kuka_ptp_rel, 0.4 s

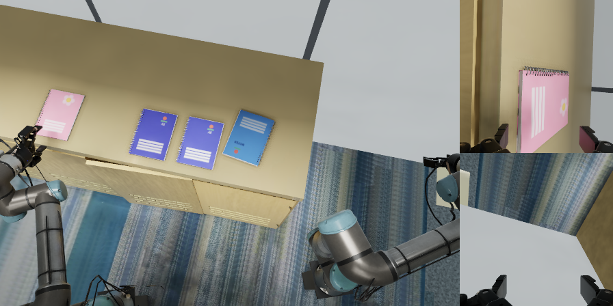R joints 15 -97 91 -92 -62 -70, 370 -861 405, 48 0 -88, 3 100 2, 88. L joints 98 -89 97 -149 -113 107, 638 600 460, 77 -28 -57, 54 -19 82, 85. Camera 6 -21 1753, 34 -5 -94, -14 -99 0

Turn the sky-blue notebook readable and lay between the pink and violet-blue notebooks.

R: GRIP(87.6)
L: PTP_REL {A1 -0.02, A2 0.03, A3 0.05, A4 -0.05, A5 0.02, A6 -0.02}
L: GRIP(87.6)
